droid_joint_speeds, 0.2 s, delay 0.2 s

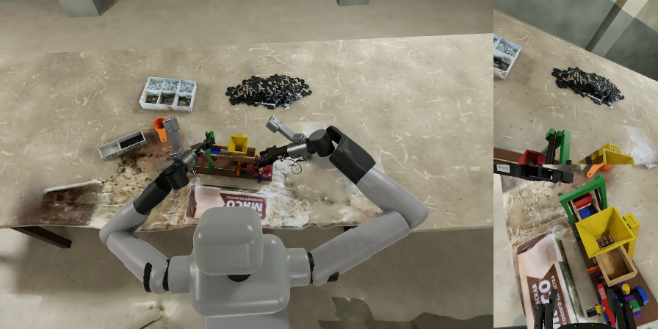R joints 121 64 -115 -105 97 44 32, 419 -91 196, 17 74 -65, 85 -45 -29, 63. L joints -50 45 35 -126 -127 22 71, 496 106 220, 79 -36 -50, -9 -87 48, 18. Camera -122 -22 1145, 48 -1 -88, -5 -100 -1

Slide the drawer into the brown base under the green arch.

[0.00, 0.00, 0.00, 0.00, 0.00, 0.00, 0.00, 0.10, -0.13, 0.46, -0.04, 0.42, -0.20, 0.39, -0.17, 0.75]
